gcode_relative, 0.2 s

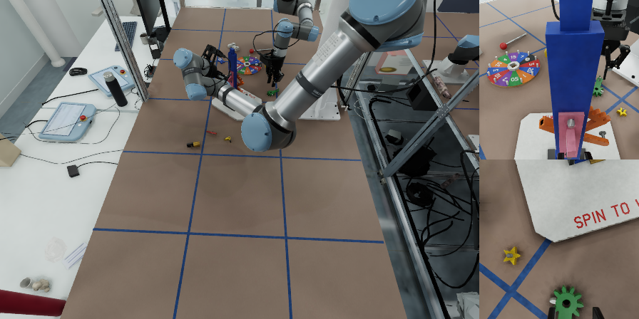R 241 -83 81, 13 11 -99, 57 -82 -2, 40. L 499 87 236, -46 -56 -69, -77 63 0, 22. Camera 383 1114 1006, 2 -57 -82, -100 -4 0

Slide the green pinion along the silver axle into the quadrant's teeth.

T1 G91 G1 X-10.6 Y-3.4 Z-5.6 A-1.8 B2.2 C-2.1 S39.4
T2 G91 G1 X0.0 Y0.0 Z0.0 A0.0 B0.0 C0.0 S21.5
